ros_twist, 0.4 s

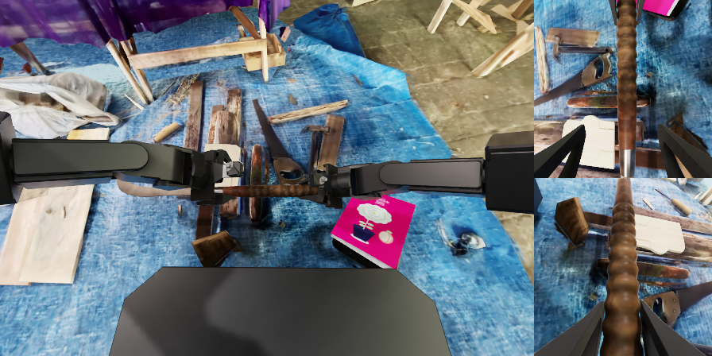R 501 -70 211, 19 75 -63, 96 1 29, 35. L 487 109 277, 25 -56 -79, -95 -1 -30, 69. Base. Camera 217 23 769, 50 0 -87, 1 -100 0

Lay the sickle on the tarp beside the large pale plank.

right_twist: {linear: {x: 0.000, y: 0.000, z: 0.000}, angular: {x: 0.00, y: 0.00, z: 0.00}}
right_gripper: {position: 0.000}
left_twist: {linear: {x: 0.000, y: 0.000, z: 0.000}, angular: {x: 0.00, y: 0.00, z: 0.00}}
left_gripper: {position: 0.070}
cmd_vel: {linear: {x: 0.022, y: 0.045}, angular: {z: 0.000}}
